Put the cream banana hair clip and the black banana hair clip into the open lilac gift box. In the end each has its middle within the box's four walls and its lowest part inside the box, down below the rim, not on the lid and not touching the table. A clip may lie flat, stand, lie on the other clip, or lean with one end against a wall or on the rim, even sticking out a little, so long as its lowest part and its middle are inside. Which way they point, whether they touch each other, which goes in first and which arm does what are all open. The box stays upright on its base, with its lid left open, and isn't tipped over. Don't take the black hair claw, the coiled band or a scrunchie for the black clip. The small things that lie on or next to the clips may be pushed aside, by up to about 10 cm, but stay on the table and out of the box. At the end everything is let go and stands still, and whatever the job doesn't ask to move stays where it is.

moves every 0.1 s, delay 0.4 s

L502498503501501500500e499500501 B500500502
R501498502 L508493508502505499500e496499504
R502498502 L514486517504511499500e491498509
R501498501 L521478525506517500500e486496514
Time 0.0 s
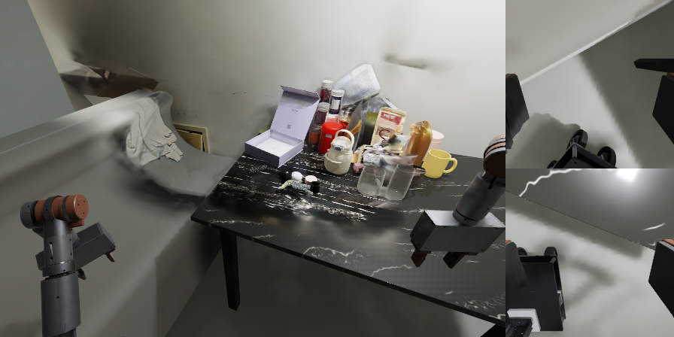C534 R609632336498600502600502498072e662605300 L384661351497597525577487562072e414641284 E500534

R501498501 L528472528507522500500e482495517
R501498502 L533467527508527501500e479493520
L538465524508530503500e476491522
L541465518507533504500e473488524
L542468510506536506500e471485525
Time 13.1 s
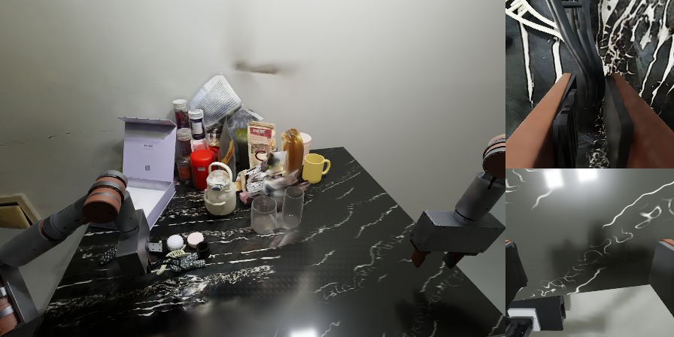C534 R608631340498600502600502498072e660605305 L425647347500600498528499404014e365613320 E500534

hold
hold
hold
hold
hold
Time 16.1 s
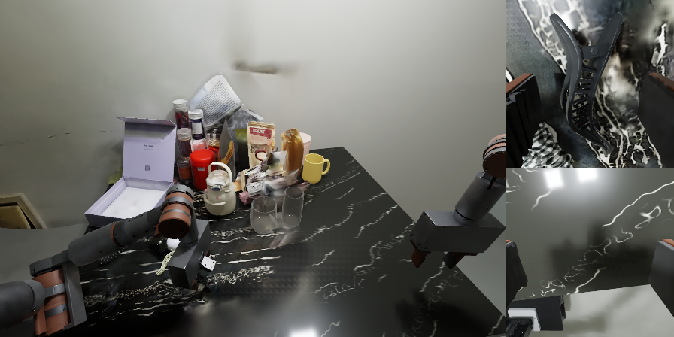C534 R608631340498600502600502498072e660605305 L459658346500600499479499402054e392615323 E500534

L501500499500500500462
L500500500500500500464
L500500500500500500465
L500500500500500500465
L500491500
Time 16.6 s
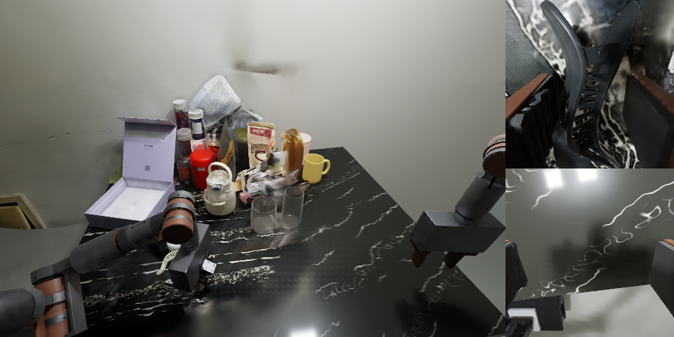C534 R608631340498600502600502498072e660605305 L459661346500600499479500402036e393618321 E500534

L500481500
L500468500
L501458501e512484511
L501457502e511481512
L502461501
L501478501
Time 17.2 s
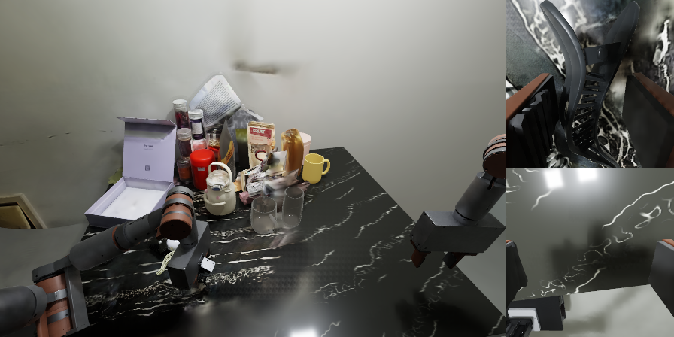C534 R608631340498600502600502498072e660605305 L459656345500600499478499402036e394617322 E500534

L501494501
hold
hold
L490500510500496500490
L481500520500493500490
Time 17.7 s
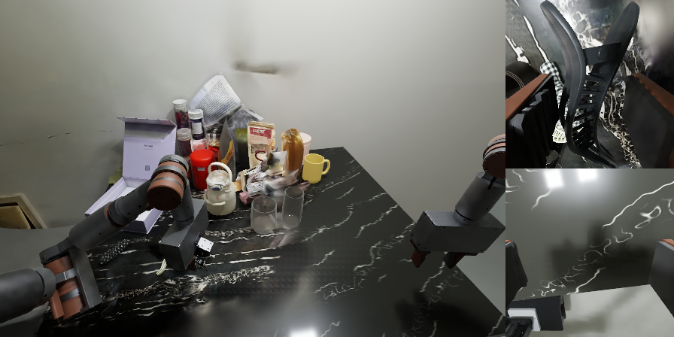C534 R608631340498600502600502498072e660605305 L459639346500600499478500402036e398609327 E500534

L467500533501488500490
L458499543501484500490e462484508
L454499547501482500490e461481509
L452498548501482501490
L453499548501482500490
L453499548501482500490
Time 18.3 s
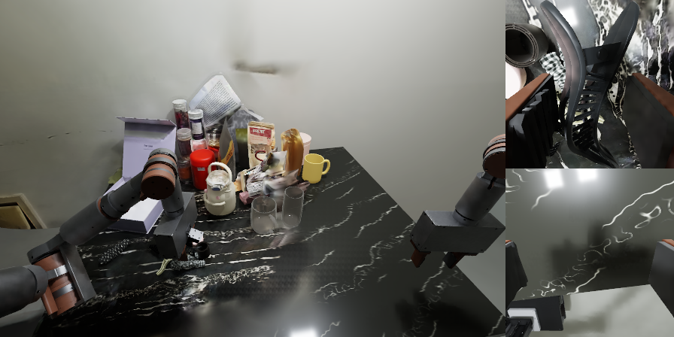C534 R608631340498600502600502498072e660605305 L450640356501600499491499400036e391608328 E500534

L453499547501482500490
L454499547501482500490
L453499547501482499490
L453498547501483499490
L454499547501482500490
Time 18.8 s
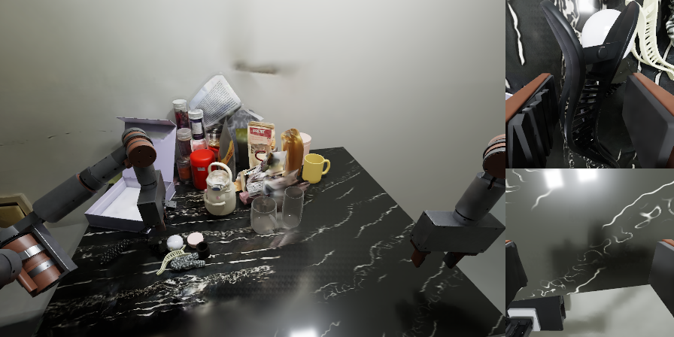C534 R608631340498600502600502498072e660605305 L425640381501600501525501403036e376599331 E500534

L455500546501482500490
L467521533501487499490
L479540521500492499490
L490540508499497500490
L497529501
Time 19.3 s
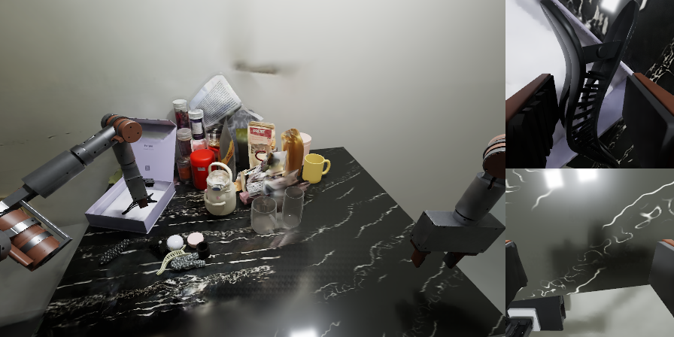C534 R608631340498600502600502498072e660605305 L401640406501600504555503417036e373588334 E500534

L500521500
L500517499
L500508499
L500503499
hold
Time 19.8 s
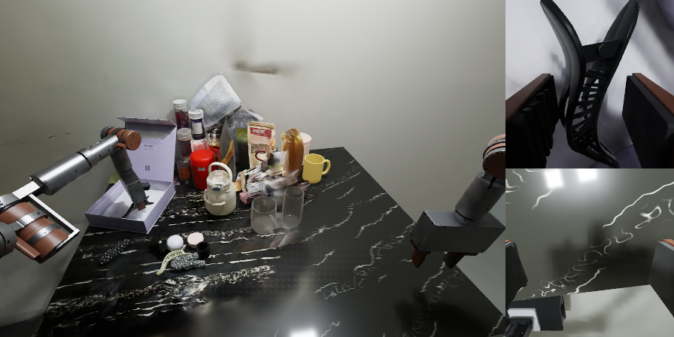C534 R608631340498600502600502498072e660605305 L393655415502600505563503423036e376585336 E500534

hold
hold
L500500500500500500514
L499500500500500500513
L500500500500500500509
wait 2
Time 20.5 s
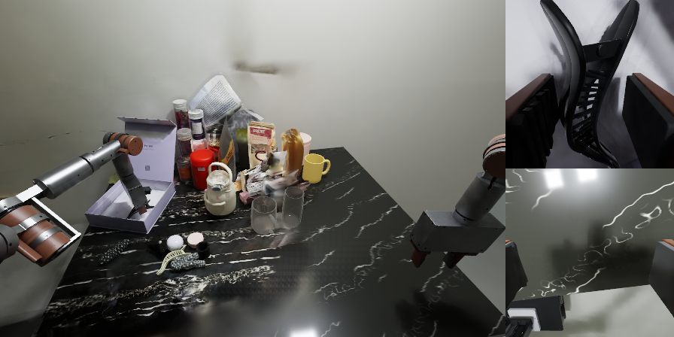C534 R608631340498600502600502498072e660605305 L393658415502600505563503423037e377587335 E500534

hold
L500487500
L500475500
L503461494500499500486
L507451487500498500486
L516470469500496500494
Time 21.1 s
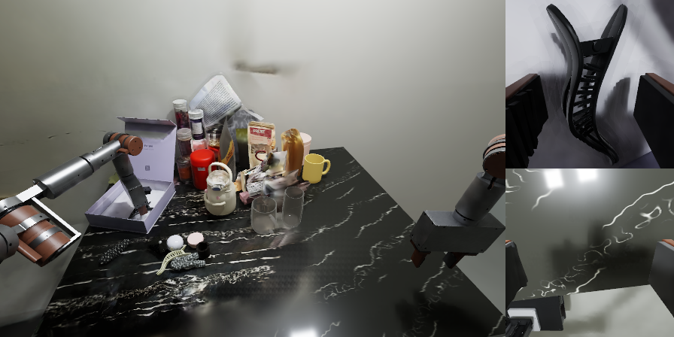C534 R608631340498600502600502498072e660605305 L393658414502600504563502422049e376587335 E500534

L524492453500493500500
L526505445499493500500
L527506445499494499500
L528506445499494499500
L528506445499493500500
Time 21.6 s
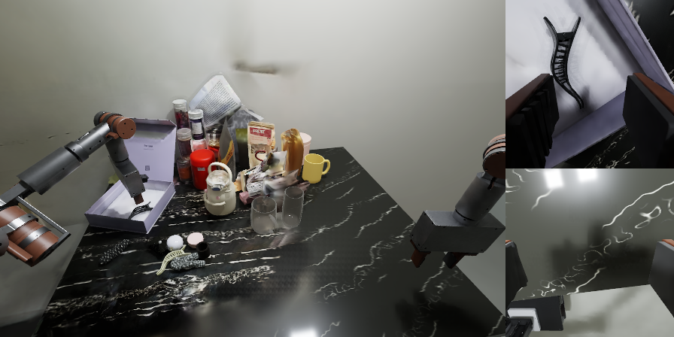C534 R608631340498600502600502498072e660605305 L399640405501600504567502426036e371589333 E500534

L528506446499493500500
L528505446499494499500
L528505447499494499500
L528505448498494500500
L521504461499496500500e501507495
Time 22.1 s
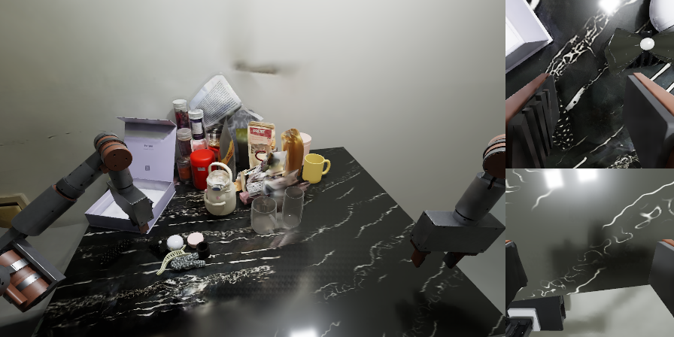C534 R608631340498600502600502498072e660605305 L413642375501600502577501436036e369608324 E500534

L515503473500498499500e490497501
L503501488
L501500497
hold
hold
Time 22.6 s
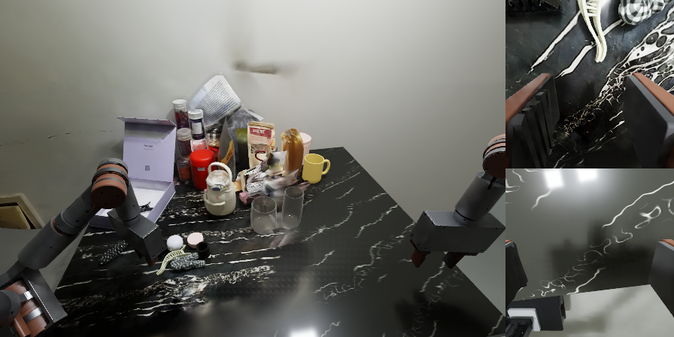C534 R608631340498600502600502498072e660605305 L425645351501600500584499445036e375619318 E500534

L504510505
L508521510
L507526509e494499500
L505526508e493498500
L501523505
L500520501
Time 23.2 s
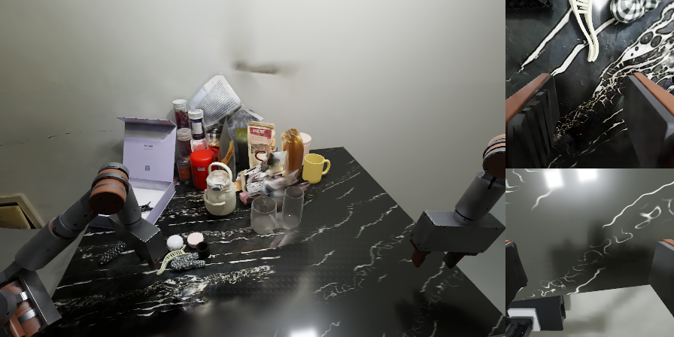C534 R608631340498600502600502498072e660605305 L427647351502600501584499446036e373619318 E500534

L500514499
L500510499
L500505500499500500464
L499502500499500500464
L500500500500500500482
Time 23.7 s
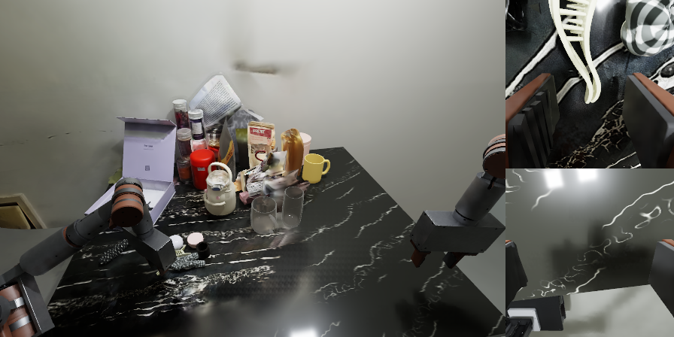C534 R608631340498600502600502498072e660605305 L430659353502600501584499446036e371620317 E500534

L500500500500500500483
L500500500500500500483
hold
L500491500
L500481500
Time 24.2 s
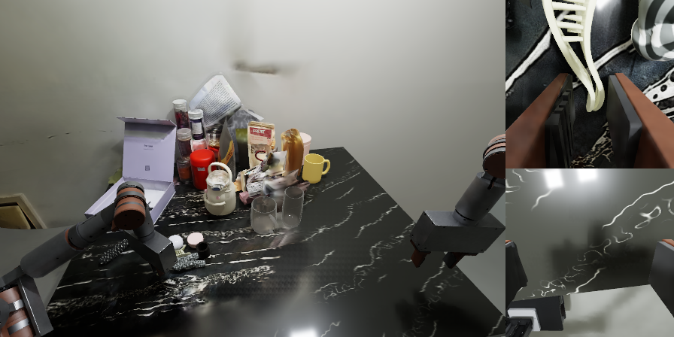C534 R608631340498600502600502498072e660605305 L429661353501600500584499446018e371621316 E500534

L501468500
L501458501
L501457502
L501461501e498471519
L501478501e494479513
L499493502
L500500500
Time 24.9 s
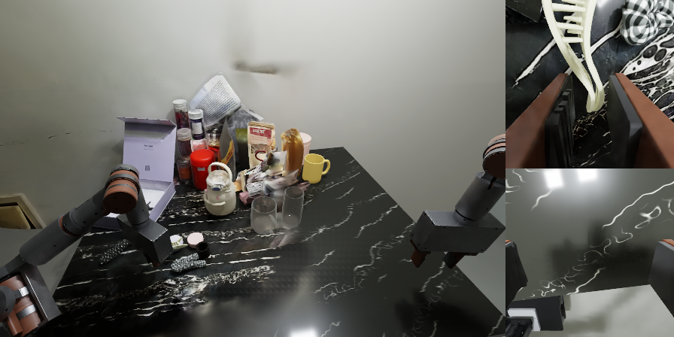C534 R608631340498600502600502498072e660605305 L429647353500600499584499445018e373616320 E500534

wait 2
L490500510500498500490
L480500520500497500490
L465500533500495501490
L456500541500493501490e467478502
L452499545500492500490e468476502
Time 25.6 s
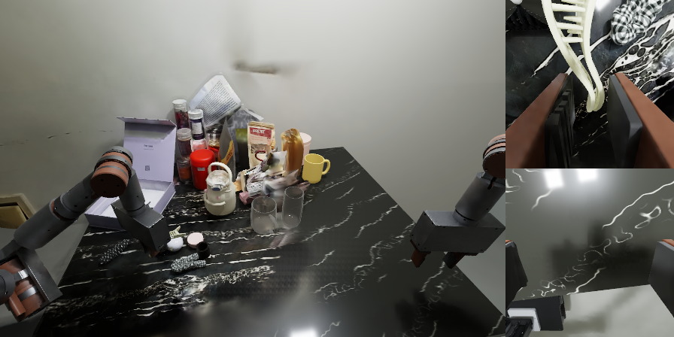C534 R608631340498600502600502498072e660605305 L429639354501600500584499446018e371609325 E500534

L450498546501493500490
L451499545501493500490
L451499545500492500490
L451499545500492500490
L451499545500493500490
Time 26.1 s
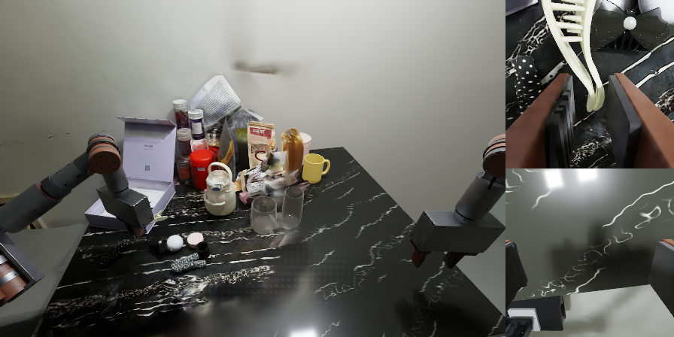C534 R608631340498600502600502498072e660605305 L409640373501600500589499454018e360600326 E500534

L452499545500493501490
L453500545500492501490
L466520533500494500490
L478540521500496500490
L490540508
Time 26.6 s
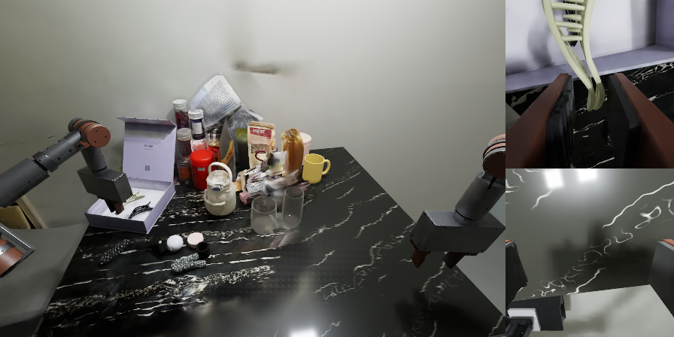C534 R608631340498600502600502498072e660605305 L383640397501600500594499466017e356590328 E500534

L498529501
L501521500
L500517499
L500509500
L500502500
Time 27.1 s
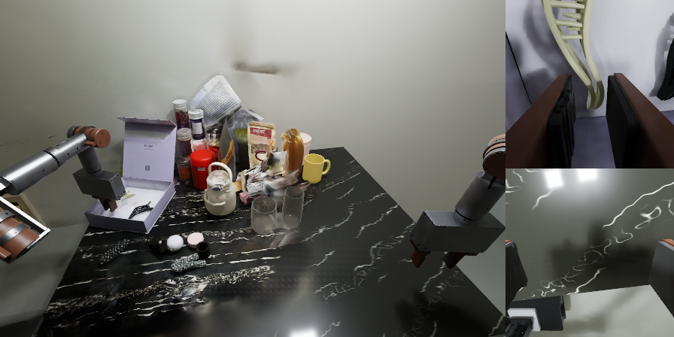C534 R608631340498600502600502498072e660605305 L370653410501600501597499474017e362583333 E500534

hold
hold
hold
L500501500500501500516
L500500500500500500516
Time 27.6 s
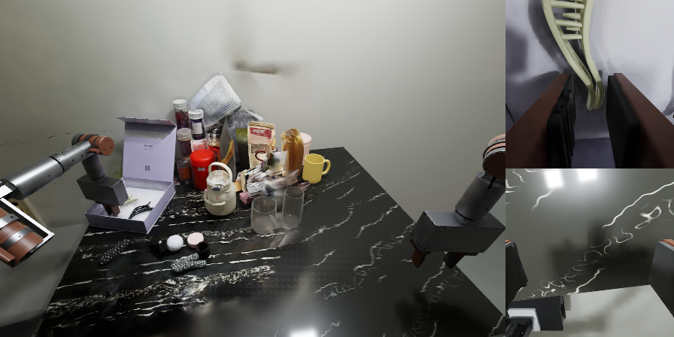C534 R608631340498600502600502498072e660605305 L370659410501600501597499474017e364585333 E500534

L500500500500500500509
hold
hold
hold
L500489500
L500478500
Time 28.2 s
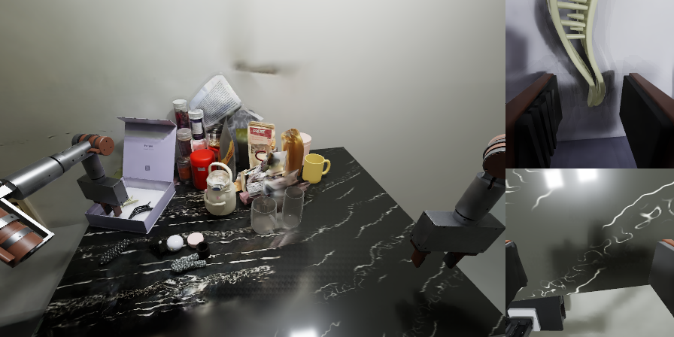C534 R608631340498600502600502498072e660605305 L370659410501600501596499473033e363585333 E500534

L500462496
L499452492
L496465473
L495482454
L492496445
L492499443
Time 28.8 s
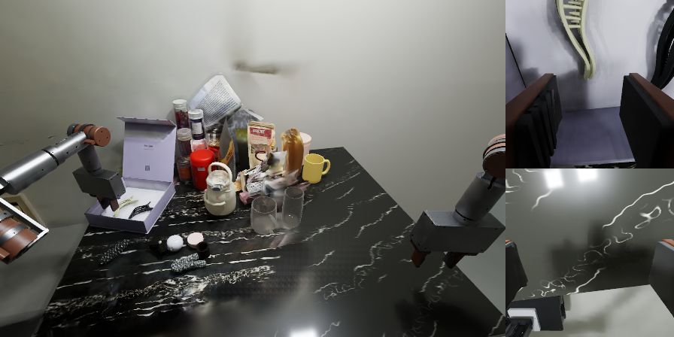C534 R608631340498600502600502498072e660605305 L370648408500600500596500473033e359584331 E500534

L493501445
L493501448e473522467
L495501460e482517476
L497501473
L498500487
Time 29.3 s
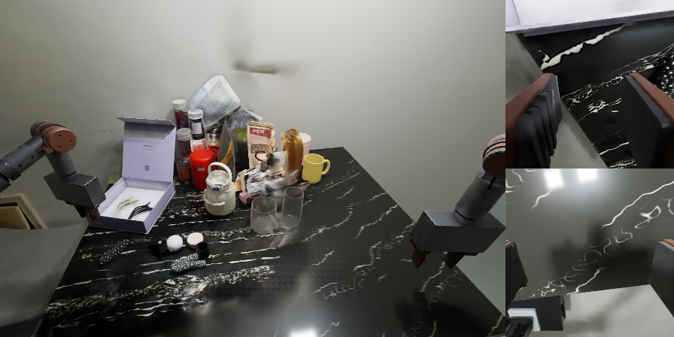C534 R608631340498600502600502498072e660605305 L369639384501600501596499473033e340592318 E500534

L499500497
hold
hold
hold
hold
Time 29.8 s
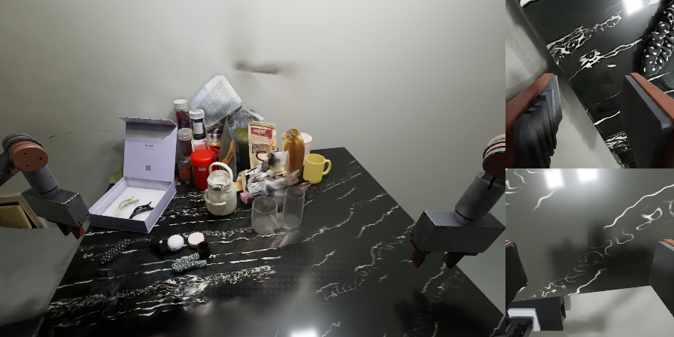C534 R608631340498600502600502498072e660605305 L367639369501600501596500472033e332598309 E500534

hold
hold
hold
hold
hold
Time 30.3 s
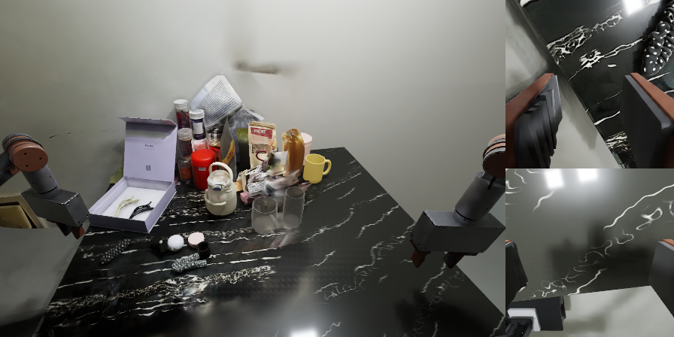C534 R608631340498600502600502498072e660605305 L367639369501600501596500472033e332598309 E500534

hold
hold
hold
hold
hold
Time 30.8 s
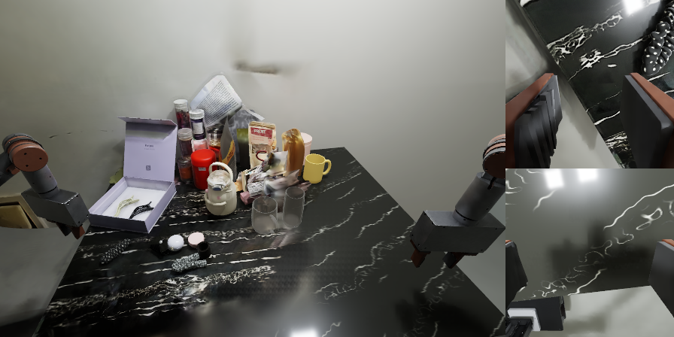C534 R608631340498600502600502498072e660605305 L367639369501600501596500472033e332598309 E500534

done
